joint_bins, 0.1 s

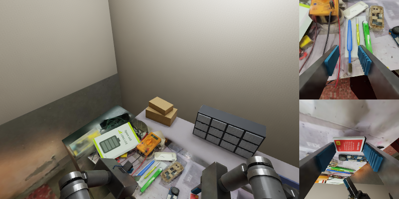R joints 133 -76 38 113 50 -103 0, 283 -169 40, 11 32 -94, -95 32 0, 56. L joints -95 -96 149 -118 9 87 -14, 377 63 47, 47 -44 -76, -68 -73 0, 37. Torso joints 83. Base. Camera 55 1 643, 83 0 -56, 0 -100 0

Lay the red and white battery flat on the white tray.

138 120 130 117 127 124 139 53 123 130 123 120 121 136 130 150 128 128 128 128
